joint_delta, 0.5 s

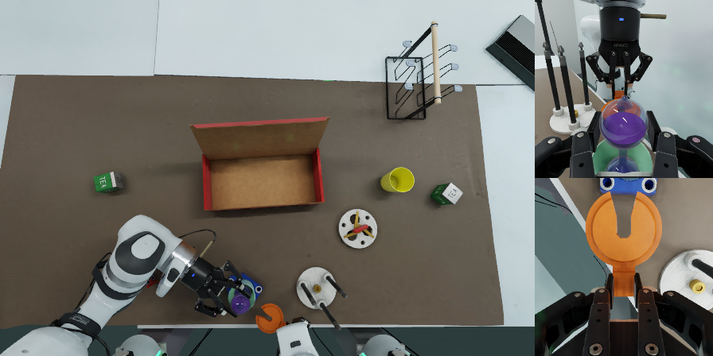R joints 33 -32 32 -157 22 130 -10, 156 -67 105, 2 6 -100, 86 -51 -1, 24. L joints -60 4 38 -145 -71 86 148, 237 60 147, -58 -80 -14, -81 58 4, 53. Camera 458 11 882, 15 -2 -99, 1 -100 2

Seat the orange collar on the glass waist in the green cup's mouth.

R488494516501508522512476 L500500500500500500500459
